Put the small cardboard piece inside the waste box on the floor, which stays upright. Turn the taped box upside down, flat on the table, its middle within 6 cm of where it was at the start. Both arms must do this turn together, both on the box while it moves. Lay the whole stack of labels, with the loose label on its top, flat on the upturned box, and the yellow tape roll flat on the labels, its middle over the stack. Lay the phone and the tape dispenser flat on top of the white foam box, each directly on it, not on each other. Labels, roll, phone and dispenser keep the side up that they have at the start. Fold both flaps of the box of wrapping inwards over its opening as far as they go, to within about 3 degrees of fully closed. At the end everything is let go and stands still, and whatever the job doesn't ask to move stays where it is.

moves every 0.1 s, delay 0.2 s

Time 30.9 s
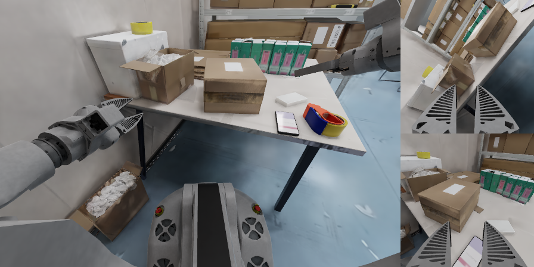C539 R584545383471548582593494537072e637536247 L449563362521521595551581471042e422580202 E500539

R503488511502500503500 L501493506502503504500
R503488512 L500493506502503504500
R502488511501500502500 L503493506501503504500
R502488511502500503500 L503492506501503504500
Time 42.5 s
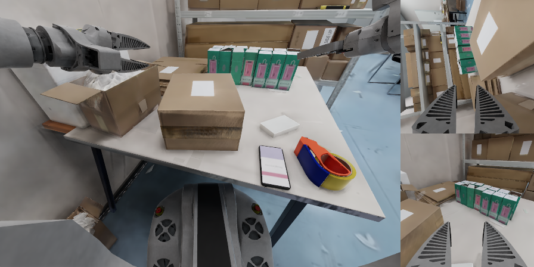C539 R587536390468543584593499536072e635538254 L459533387549527583477596483042e384555251 E500539

B520489498
B520489497
B515491498
B511494499
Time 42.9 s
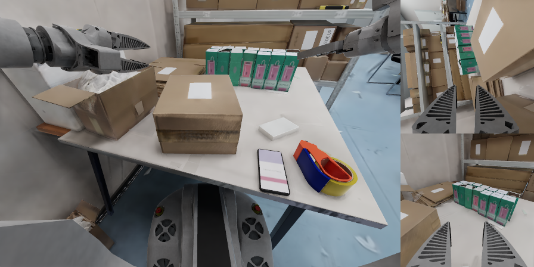C539 R589534391467543584593499536072e637535255 L461531387549527583477596483042e386553251 E500539

B507496499
hold
hold
hold
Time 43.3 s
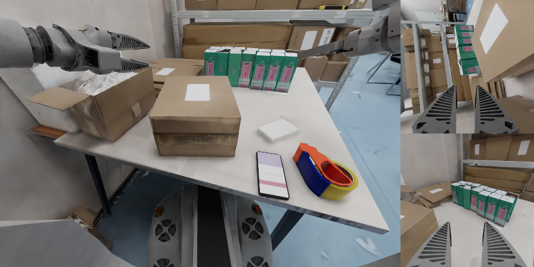C539 R584536391467543584593499537072e633538255 L456533386548527583477596483042e382555249 E500539

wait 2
L500499502499500498500e500501502
L503497508496500492500e501500509
L506494517492500484500e502500519
L508490526488499477500e503498528
